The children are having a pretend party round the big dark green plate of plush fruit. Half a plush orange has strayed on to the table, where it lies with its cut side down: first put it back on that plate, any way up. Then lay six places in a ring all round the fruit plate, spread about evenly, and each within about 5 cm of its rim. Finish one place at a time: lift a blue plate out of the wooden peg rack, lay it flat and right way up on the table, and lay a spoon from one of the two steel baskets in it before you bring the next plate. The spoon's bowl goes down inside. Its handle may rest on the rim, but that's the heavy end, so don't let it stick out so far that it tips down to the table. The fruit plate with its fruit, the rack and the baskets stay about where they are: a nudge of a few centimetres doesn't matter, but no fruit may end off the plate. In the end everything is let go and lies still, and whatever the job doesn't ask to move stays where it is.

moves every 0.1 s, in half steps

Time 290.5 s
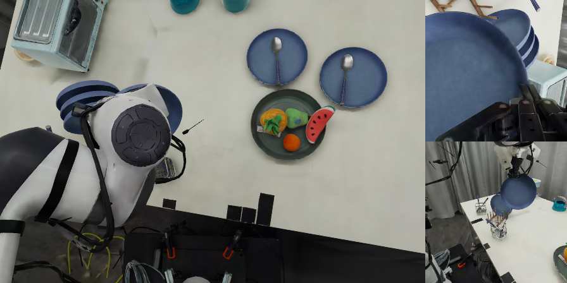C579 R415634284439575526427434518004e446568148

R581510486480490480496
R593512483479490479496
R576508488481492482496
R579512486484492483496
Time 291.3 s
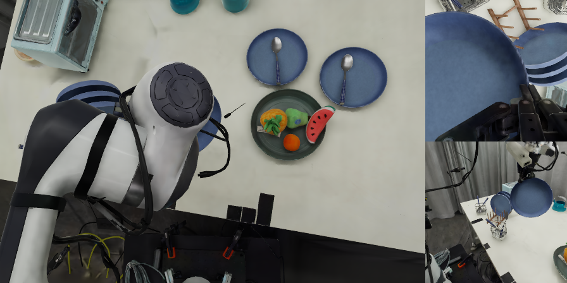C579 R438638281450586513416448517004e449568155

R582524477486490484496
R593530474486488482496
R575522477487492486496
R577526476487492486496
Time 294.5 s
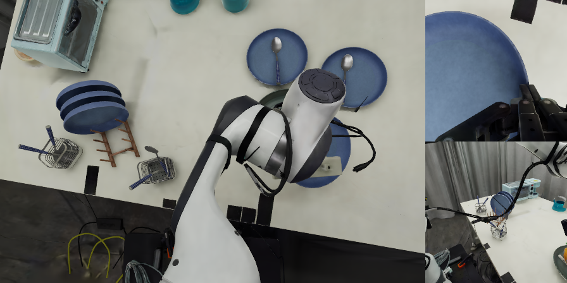C579 R520683260494597476400493495004e464578180

R585530484487490482496
R595534482487488480496
R579528486490490483496
R581530486489490481496
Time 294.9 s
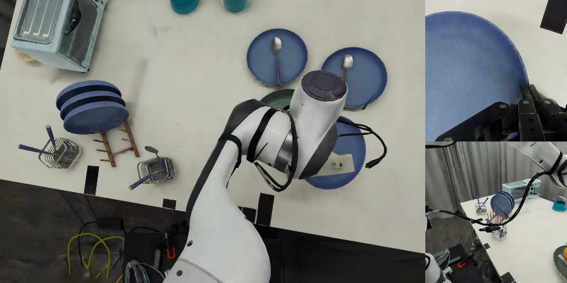C579 R530689258503596472401500490004e466581184

R587530485487488480496
R596532484486488478496
R579526486488490483496
R582528487489490481496
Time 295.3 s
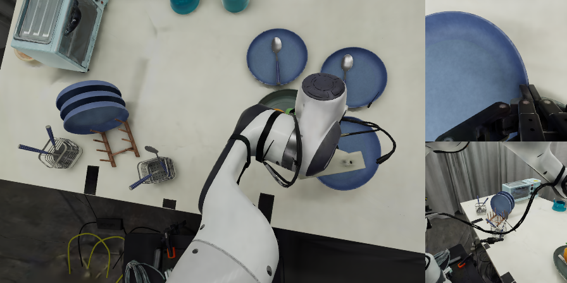C579 R541694256513594467402507483004e469584188

R587530485488488479496
R596532484485486476496
R579526486487490482496
R577534490487490482496
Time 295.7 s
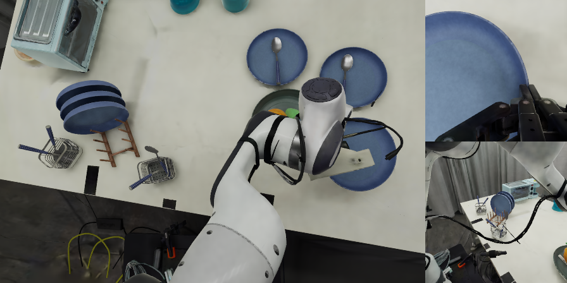C579 R552700254523590463404515477004e471588192

R579540491489488481496
R583546489488488479496
R570562490490490483496
R556572493491494484496
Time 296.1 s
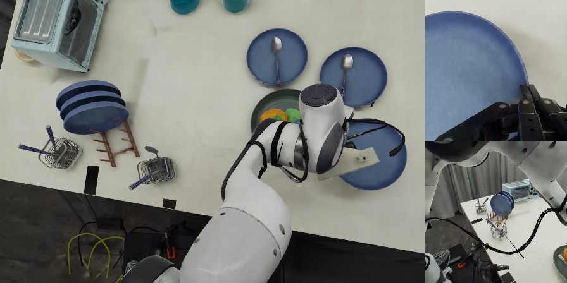C579 R561708253532587461407521470004e473593197

R540562497492496488496
R527556501495500489496
R517546503498502490496
R512538503500504491496
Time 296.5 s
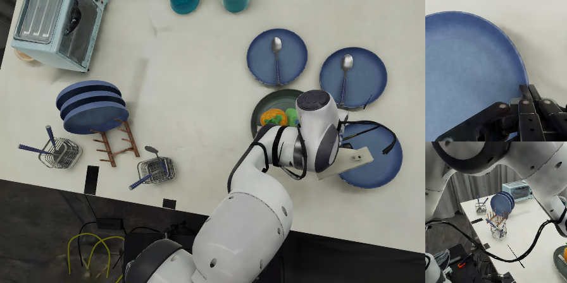C579 R563718253534585460408521466004e475598201

R512530501500504491496
R511524500499504492496
R513518499499504492496
R513516499499504492496
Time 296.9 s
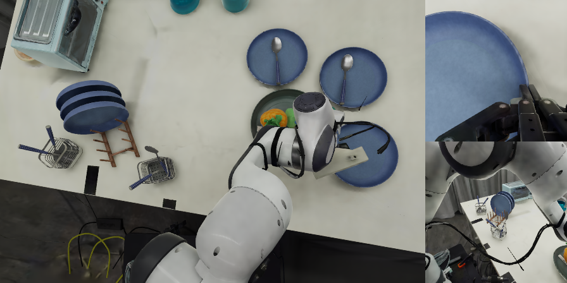C579 R562723254535585460408521466004e476601203

R511514500501504493496
R510514498501506493496
R510514498501506493496
R510512498499506494496
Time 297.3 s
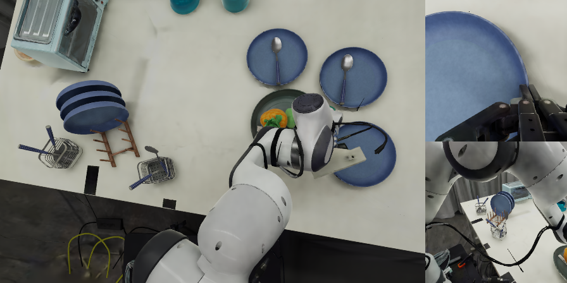C579 R562726254535585460408522466004e476602204

R510508498499506494496
R509506496499504494496
R509504496499504494496
R508502494499504494496
R508502494499504494496
